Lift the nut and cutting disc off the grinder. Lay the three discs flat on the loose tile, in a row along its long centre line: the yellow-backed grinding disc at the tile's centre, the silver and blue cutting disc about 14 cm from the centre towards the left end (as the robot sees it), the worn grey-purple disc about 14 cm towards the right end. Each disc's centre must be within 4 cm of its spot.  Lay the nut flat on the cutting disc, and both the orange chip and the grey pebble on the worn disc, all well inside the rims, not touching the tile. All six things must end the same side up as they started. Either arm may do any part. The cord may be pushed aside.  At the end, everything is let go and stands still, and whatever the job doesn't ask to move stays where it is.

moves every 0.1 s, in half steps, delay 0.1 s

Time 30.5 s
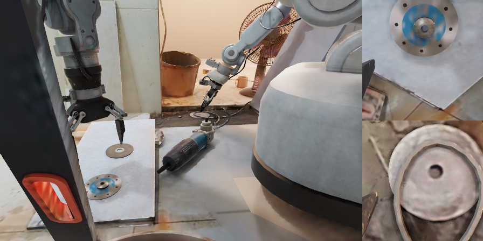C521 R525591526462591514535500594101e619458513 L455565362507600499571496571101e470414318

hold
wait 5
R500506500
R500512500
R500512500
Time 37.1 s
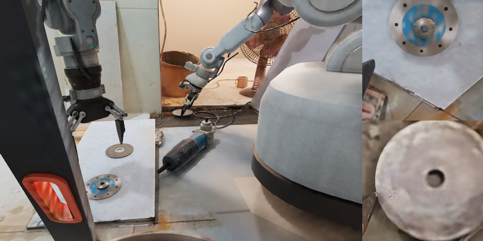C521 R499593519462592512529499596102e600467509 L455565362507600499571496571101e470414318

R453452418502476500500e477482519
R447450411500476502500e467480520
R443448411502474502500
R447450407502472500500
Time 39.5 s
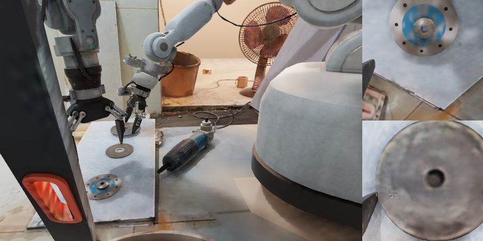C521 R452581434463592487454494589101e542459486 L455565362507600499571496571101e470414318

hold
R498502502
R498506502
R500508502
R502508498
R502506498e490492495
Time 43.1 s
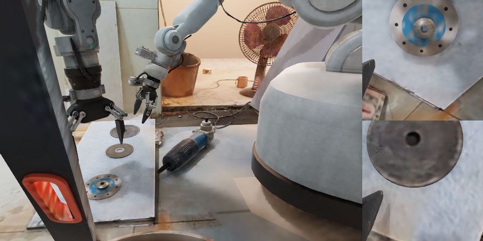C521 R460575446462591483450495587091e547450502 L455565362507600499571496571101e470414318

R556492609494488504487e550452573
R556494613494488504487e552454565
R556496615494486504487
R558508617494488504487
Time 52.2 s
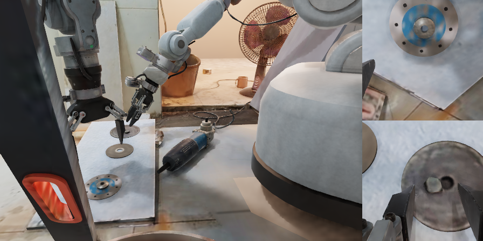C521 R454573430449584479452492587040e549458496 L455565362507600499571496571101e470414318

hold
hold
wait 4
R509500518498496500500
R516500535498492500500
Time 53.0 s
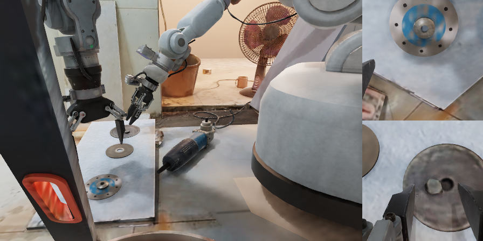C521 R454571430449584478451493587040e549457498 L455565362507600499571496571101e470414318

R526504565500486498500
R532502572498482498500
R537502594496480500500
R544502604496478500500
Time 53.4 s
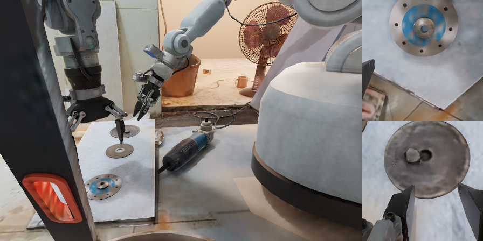C521 R459571443453583471442495581040e553452506 L455565362507600499571496571101e470414318

R546508610498478498500
R542510608498478498500
R535524590498484498500
R530538578500488498500
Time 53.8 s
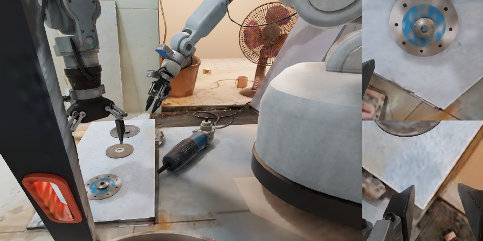C521 R468572462459582461430499571040e558446514 L455565362507600499571496571101e470414318

R527558559500494500500
R523572549
R522566531
R515552523
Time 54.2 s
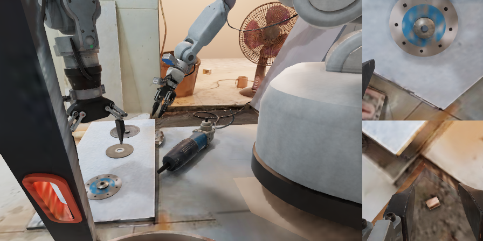C521 R472582472460581458427499568040e559449512 L455565362507600499571496571101e470414318

R507528514
R506512506
R502504502
hold
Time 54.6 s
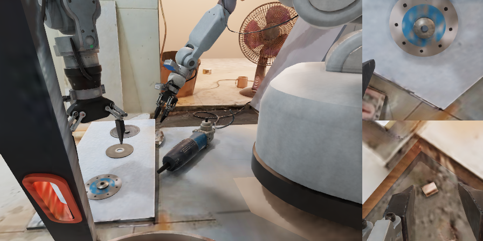C521 R473587475460582459427499569040e559453509 L455565362507600499571496571101e470414318

hold
R504502498
R504502498
R504502498
R504502498
R504502498
R502502496
R502502496
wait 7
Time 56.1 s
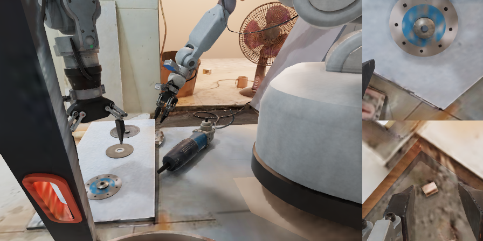C521 R473587475460582459427499568040e559453509 L455565362507600499571496571101e470414318

R500506498500514500500
R500512496500530498500
R503514488500536498494
R499512486498536500494
R499510484498534500492
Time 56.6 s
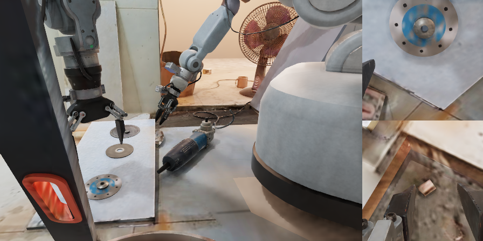C521 R473590475453583469443498582037e562455510 L455565362507600499571496571101e470414318

R501512490498534500495
R499512488498534500494
R502514492500536500500
R500512492500520500500
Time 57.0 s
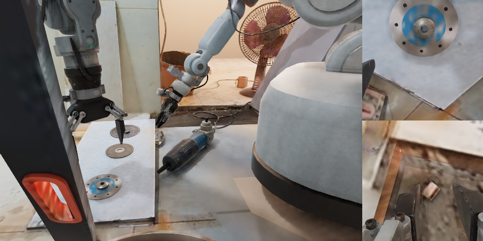C521 R472593474446582482466498594030e567459508 L455565362507600499571496571101e470414318

R499512486
R496512500
R498516508
R498510506500502500494
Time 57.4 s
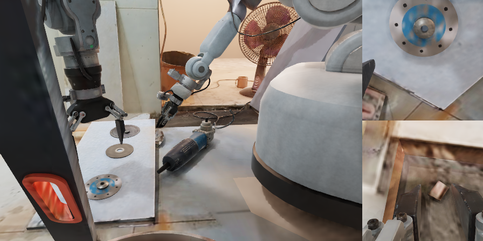C521 R472595472446582484470499595029e567462506 L455565362507600499571496571101e470414318

R498502504500502500494
R498498504500502500487
R498498502500500500487
R498498502500500500489
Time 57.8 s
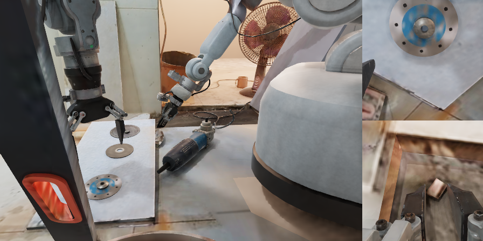C521 R472596473446582485471499596020e567463505 L455565362507600499571496571101e470414318

R498498502500500500490
R498500502500500500494
R498500502500502500494
R498498504500502500494
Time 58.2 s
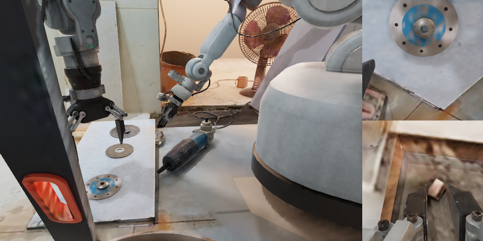C521 R473596472446582484470499596019e567463505 L455565362507600499571496571101e470414318

R498498504500500500504
hold
hold
R498498504
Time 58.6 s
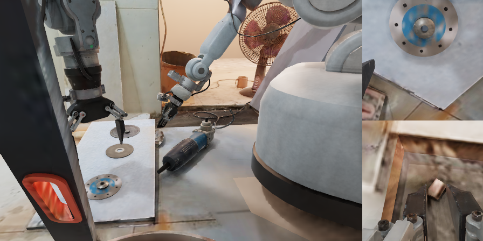C521 R473596472446582484470499595019e567463505 L455565362507600499571496571101e470414318

R498498504
R498498504
R498498504
R498500504
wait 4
R498478500
R498456498502496500500
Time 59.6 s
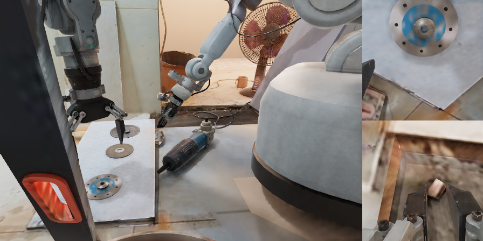C521 R473596473446583484470499596019e567462506 L455565362507600499571496571101e470414318

R496428494502492502500
R495412486500490502500
R490412472500490500500
R482416461502488500500
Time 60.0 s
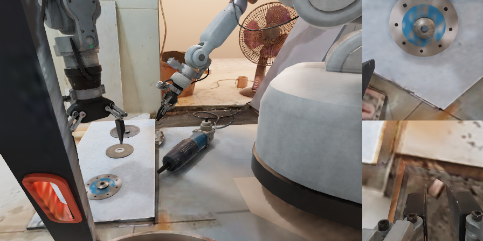C521 R472583474447583484466497594019e569455513 L455565362507600499571496571101e470414318

R467436438502488502500
R458456428502488502500
R445476407502486500500
R432486400502488500500
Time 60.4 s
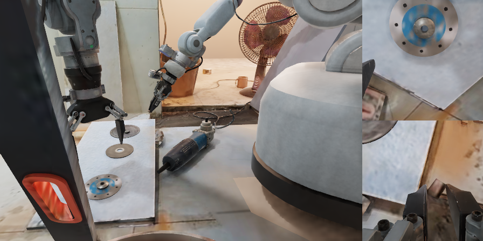C521 R465572462448583481459495591019e564451514 L455565362507600499571496571101e470414318

R433496410502490502500
R440504427504492502500
R453518448504496500500
R464526458
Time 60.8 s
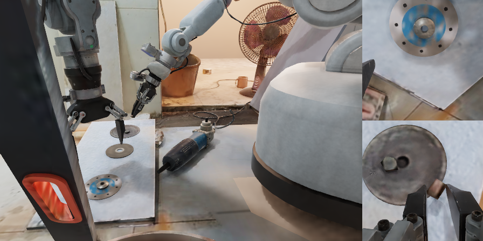C521 R453571443449583479452493588019e552454503 L455565362507600499571496571101e470414318

R477534475
R483534483
R492526492
R498520498
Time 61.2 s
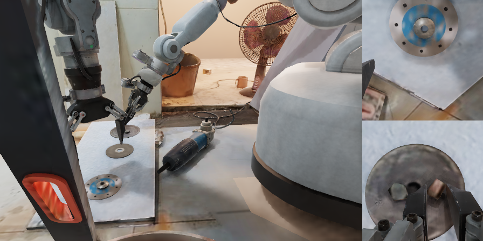C521 R447576437449583479452493588019e547458494 L455565362507600499571496571101e470414318

R502516500
R502514498e507516490
R504510498e510514493
R502504498
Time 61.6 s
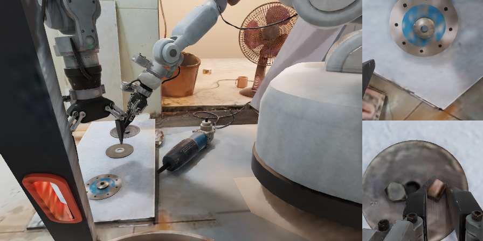C521 R447579438449584479452492587019e547459492 L455565362507600499571496571101e470414318

hold
hold
hold
hold
R502502498500498500514
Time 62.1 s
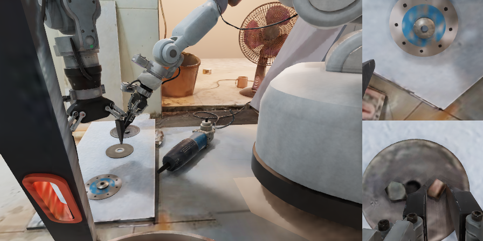C521 R447579438449584479452493588019e547460492 L455565362507600499571496571101e470414318

R502502498500498500514
R500500500500500500511
hold
hold
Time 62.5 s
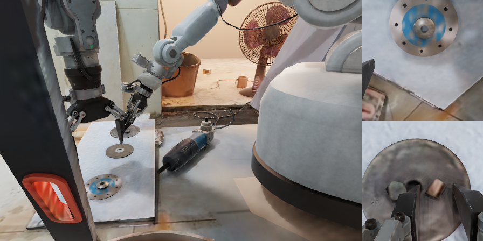C521 R447579437449584479452493587031e547460492 L455565362507600499571496571101e470414318

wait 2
R504480502
R508462504
R517436509500500500518
R527418511500498500518
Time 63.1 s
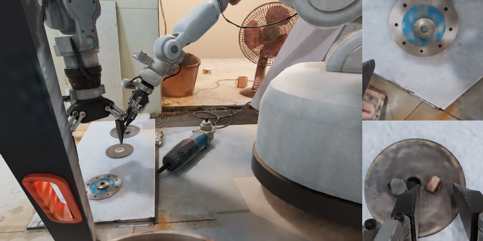C521 R449575439450584480452492587034e549458496 L455565362507600499571496571101e470414318

R533416510498498502533
R532420508498498502524
R528438504498498500525
R518450501498498502514
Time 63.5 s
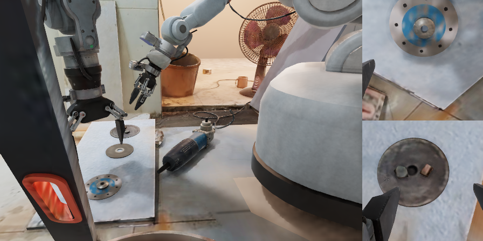C521 R456560443450584480452492587069e555451508 L455565362507600499571496571101e470414318

R508474500498498502508e499474518
R504490498e490482509
hold
hold
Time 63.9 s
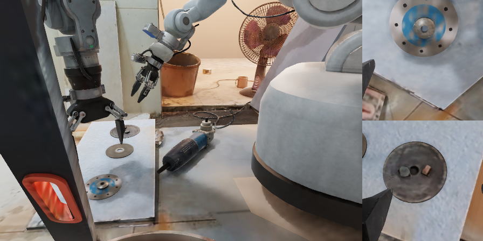C521 R457555443449584479452493587079e556447511 L455565362507600499571496571101e470414318

hold
hold
hold
hold
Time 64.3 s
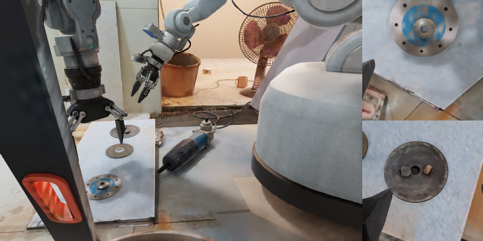C521 R457555443449584479451493587079e556447511 L455565362507600499571496571101e470414318

hold
hold
hold
hold
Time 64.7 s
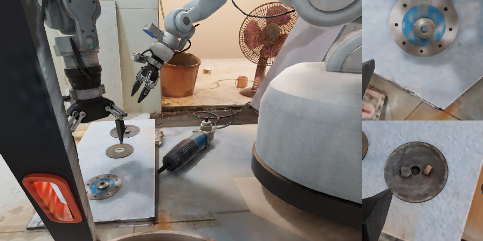C521 R457555443449584479451493587079e556447511 L455565362507600499571496571101e470414318

hold
hold
hold
hold
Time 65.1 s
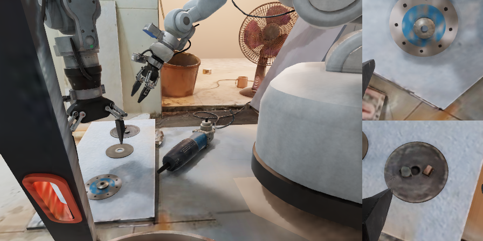C521 R457555443449584479451493587079e556447511 L455565362507600499571496571101e470414318

done
